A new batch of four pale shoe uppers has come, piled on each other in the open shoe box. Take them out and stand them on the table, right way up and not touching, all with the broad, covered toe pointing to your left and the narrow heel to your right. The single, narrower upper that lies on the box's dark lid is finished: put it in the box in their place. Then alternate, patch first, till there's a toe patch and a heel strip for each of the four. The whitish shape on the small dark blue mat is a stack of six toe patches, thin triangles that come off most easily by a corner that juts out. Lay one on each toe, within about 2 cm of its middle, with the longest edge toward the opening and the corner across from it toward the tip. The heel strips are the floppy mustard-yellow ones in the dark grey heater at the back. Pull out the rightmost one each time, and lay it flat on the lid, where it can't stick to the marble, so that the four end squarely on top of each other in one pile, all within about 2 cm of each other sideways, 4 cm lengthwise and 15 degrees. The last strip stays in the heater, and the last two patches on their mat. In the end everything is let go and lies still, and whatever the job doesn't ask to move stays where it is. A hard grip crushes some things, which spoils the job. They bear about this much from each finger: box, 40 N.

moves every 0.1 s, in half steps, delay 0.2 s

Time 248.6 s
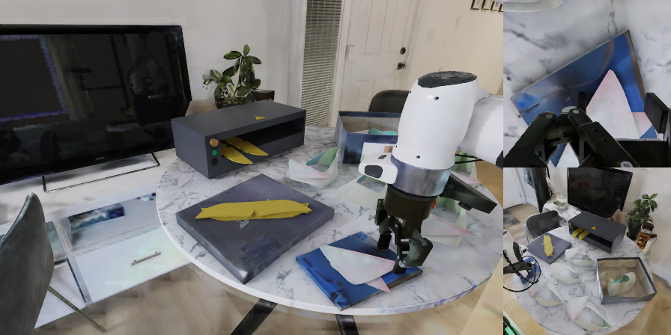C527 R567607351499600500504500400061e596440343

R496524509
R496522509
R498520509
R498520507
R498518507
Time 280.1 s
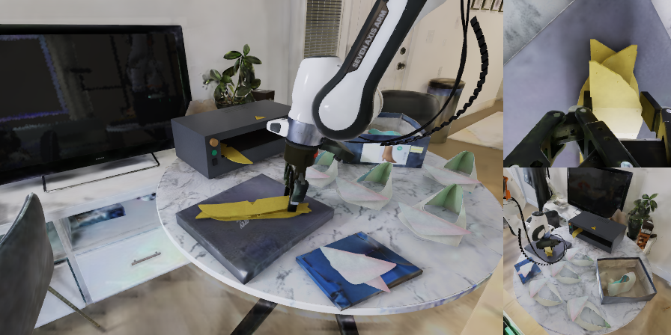C527 R522601394486599498507499400051e596450363

R502498500500500500516
R500496498500500500511
R498496499
R498496499
R500496498
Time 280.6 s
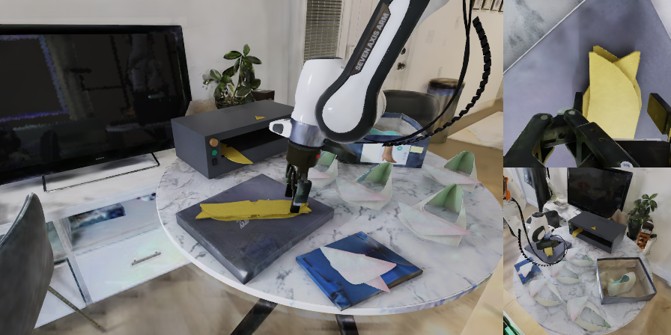C527 R523602394486599499507500400067e596450362

R500496498
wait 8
R501474498
R502448500
R505408497
R513376493
R531360484498502499507
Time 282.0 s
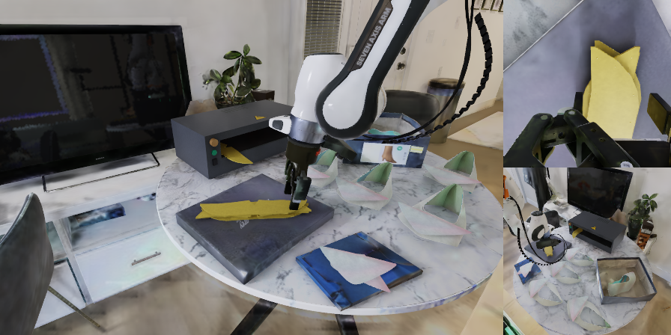C527 R522595395485599500507501400067e600445359

R550354479498502499507
R577364472498500499510
R595374467
R608386462498500499508
R614392460
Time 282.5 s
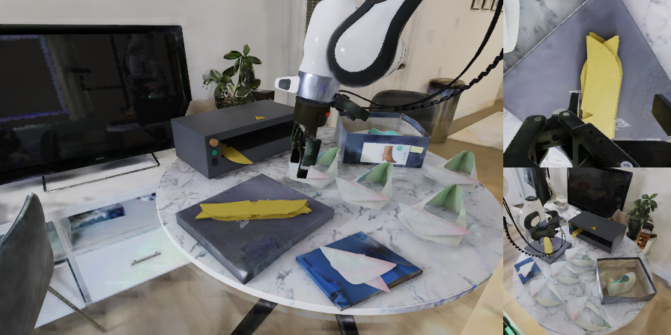C527 R530571392486599500506501400078e614432346

R612396461498498499507
R608398462
R589412469500498500505
R574426475
R547452484
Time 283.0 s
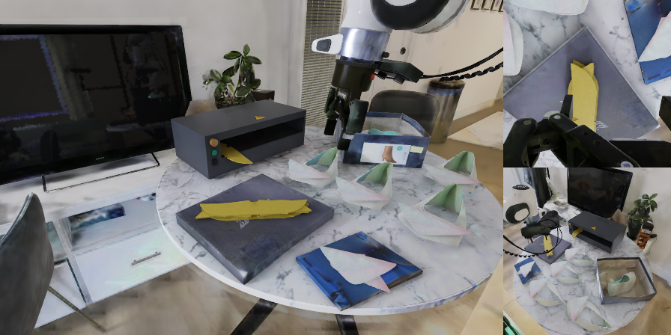C527 R546555387487599499507500400086e629423331

R527474493
R512488499
R503496503
R499498504
R495496505
